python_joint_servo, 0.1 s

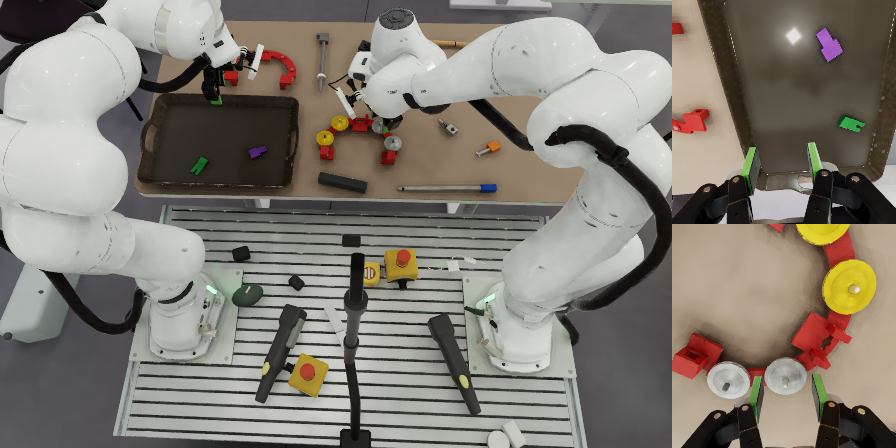R joints 18 10 20 -125 -5 136 -76, 445 -71 39, 1 1 -100, 87 50 2, 53. L joints -9 -17 -3 -137 4 119 80, 437 333 152, -1 8 -100, -100 1 1, 52. Camera -313 9 1073, 41 2 -91, 4 -100 -1
right.servo_j([0.319, 0.176, 0.346, -2.182, -0.094, 2.378, -1.323])
right.gripper.move(0.053)
left.servo_j([-0.152, -0.305, -0.055, -2.396, 0.075, 2.084, 1.388])
left.gripper.move(0.052)

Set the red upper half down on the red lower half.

right.servo_j([0.302, 0.090, 0.347, -2.195, -0.058, 2.308, -1.363])
left.servo_j([-0.152, -0.096, -0.053, -2.190, 0.056, 2.051, 1.409])
left.gripper.move(0.053)
